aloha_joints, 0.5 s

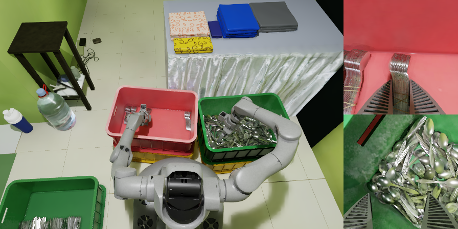R joints 56 -60 -122 -103 84 -67 10, 464 -303 190, 3 4 -100, 69 -72 -1, 119. L joints 19 24 25 -65 -44 52 15, 699 261 38, 57 -2 -82, -3 -100 1, 35. Camera -197 41 1481, 54 1 -84, 3 -100 1
[0.331, 0.411, 0.437, -1.132, -0.773, 0.904, 0.257, 0.29, 0.978, -1.046, -2.132, -1.804, 1.462, -1.173, 0.167, 0.99]

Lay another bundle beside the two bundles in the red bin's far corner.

[0.318, 0.448, 0.444, -1.101, -0.762, 0.881, 0.205, 0.19, 0.978, -1.046, -2.132, -1.804, 1.462, -1.173, 0.167, 0.99]
